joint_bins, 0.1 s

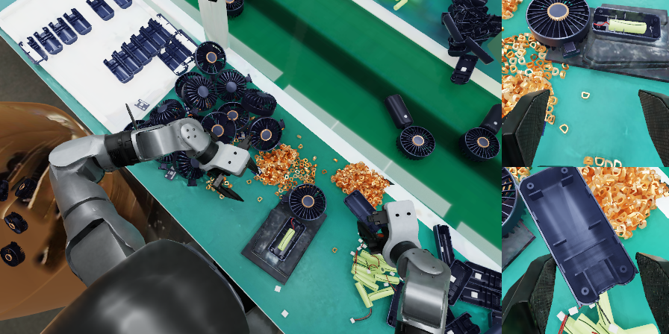R joints -57 -53 39 12 39 50 38, 362 -127 84, 38 49 -78, 78 -62 -1, 55. L joints -17 72 -15 -23 -38 28 -52, 235 112 100, 20 -74 -65, -96 -27 2, 65. Camera 117 -10 708, 23 23 -95, 70 -72 0

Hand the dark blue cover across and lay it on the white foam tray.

128 128 128 123 129 131 127 47 128 128 128 128 128 128 128 203
